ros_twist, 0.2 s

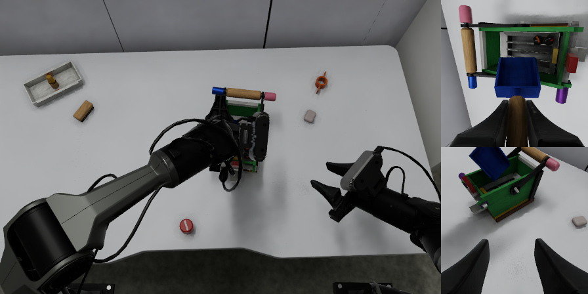R 247 -210 152, 58 63 -52, 73 -68 0, 46. L 336 6 181, 46 -3 -89, -88 9 -46, 18. Camera 9 2 853, 40 0 -92, -1 -100 -1

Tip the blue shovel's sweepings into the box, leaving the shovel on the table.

right_twist: {linear: {x: 0.000, y: 0.000, z: 0.000}, angular: {x: 0.00, y: 0.00, z: 0.00}}
right_gripper: {position: 0.047}
left_twist: {linear: {x: 0.022, y: 0.015, z: 0.002}, angular: {x: -0.19, y: 0.18, z: -0.11}}
left_gripper: {position: 0.000}
